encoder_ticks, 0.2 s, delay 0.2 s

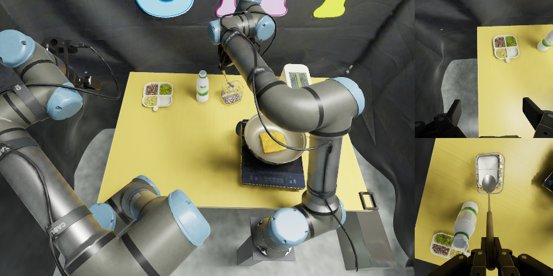R joints -69 -121 -62 -88 108 84, 673 -98 257, -13 26 -96, -89 -46 0, 13. L joints -45 -55 -109 -86 72 42, 376 367 418, 48 -1 -88, -1 -100 0, 88. Camera -177 -27 1035, 52 -1 -85, 2 -100 3
1267,676,1340,1044,3280,3004,13,1533,1427,802,1071,2862,2521,88

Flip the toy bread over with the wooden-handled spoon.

1265,657,1250,1150,3258,2994,0,1533,1427,802,1071,2862,2521,88
